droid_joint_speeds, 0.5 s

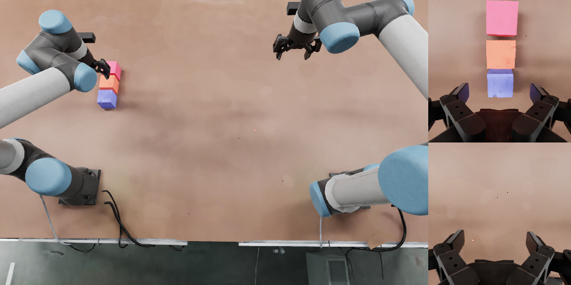R joints -163 -92 101 -99 -90 16, 411 -265 287, 0 0 -100, 2 -100 0, 85. L joints -208 -96 126 -120 -90 -28, 410 468 155, -1 1 -100, 2 -100 -1, 85. Camera -158 -18 1060, 32 2 -95, 2 -100 -1

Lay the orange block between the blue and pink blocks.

[0.00, 0.00, 0.00, 0.00, 0.00, 0.00, 0.00, 0.00, 0.01, 0.00, -0.01, 0.00, 0.00, 0.00]
